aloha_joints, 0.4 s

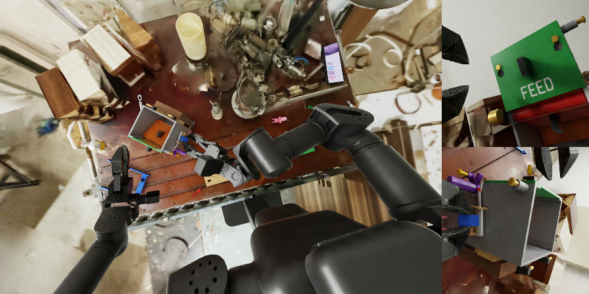R joints -57 -7 79 -117 -79 44 -62, 347 258 158, 60 64 -49, 78 -61 16, 17. L joints -18 108 -80 -113 -20 17 77, 371 469 215, 92 -35 18, 28 26 -93, 31. Camera 288 136 700, 1 1 -100, -25 -97 -1
[-0.318, 1.893, -1.393, -1.971, -0.347, 0.289, 1.343, 0.33, -0.993, -0.121, 1.380, -2.040, -1.378, 0.760, -1.090, 0.18]

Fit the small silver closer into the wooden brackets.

[-0.318, 1.893, -1.393, -1.971, -0.347, 0.289, 1.343, 0.33, -0.994, -0.123, 1.378, -2.044, -1.374, 0.754, -1.093, 0.16]
